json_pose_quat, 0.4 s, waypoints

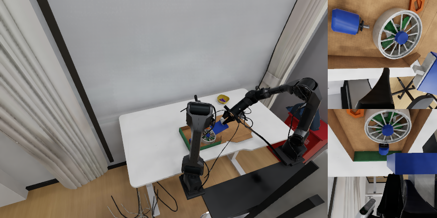R 254 -18 181, -6 73 -68, -100 -6 2, 21. L 259 84 140, -2 -42 -91, 35 -85 38, 72. Camera -323 530 961, 70 -20 -69, -28 -96 -1
{"right": {"position": [0.254, -0.018, 0.181], "rotation": [0.266, -0.667, 0.631, 0.295], "gripper": 0.021}, "left": {"position": [0.259, 0.084, 0.140], "rotation": [0.208, 0.962, 0.172, -0.045], "gripper": 0.072}}

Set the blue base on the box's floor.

{"right": {"rotation": [0.267, -0.667, 0.630, 0.295], "gripper": 0.009}, "left": {"position": [0.254, 0.055, 0.168], "rotation": [0.243, 0.802, 0.522, -0.158], "gripper": 0.082}}
